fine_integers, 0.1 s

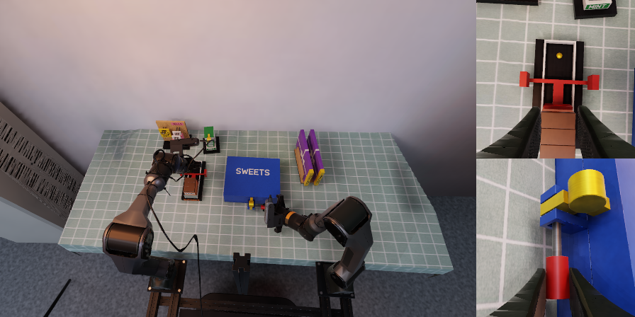R 244 -62 35, 54 58 -61, 76 -3 65, 16. L 353 248 169, 42 -3 -91, 3 -100 5, 26. Camera -126 20 1053, 50 3 -86, 2 -100 -2
24357,-6235,3454,17522,21402,13580,1579,35333,24762,16925,30317,680,6665,2551

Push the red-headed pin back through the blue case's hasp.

24350,-5051,3358,17488,21486,13499,1088,35357,24761,16910,30324,679,6665,2642
